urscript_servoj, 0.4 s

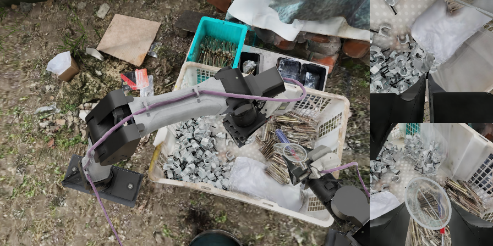R joints 57 74 7 51 10 2, 196 -114 405, 65 71 -27, 74 -68 1, 46. L joints -52 121 95 -58 21 -15, 192 17 394, -21 -31 -93, -57 -73 37, 3. Camera 58 16 1224, 17 18 -97, 27 -95 -13
servoj([1.0023, 1.2846, 0.1240, 0.8884, 0.1750, 0.0399]) # right
rq_move(119) # right
servoj([-0.9002, 2.1099, 1.6642, -1.0049, 0.3656, -0.2593]) # left
rq_move(246) # left

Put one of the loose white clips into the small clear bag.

rq_move(123) # right
servoj([-0.8545, 2.1806, 1.8088, -1.1273, 0.5122, -0.7168]) # left
rq_move(255) # left
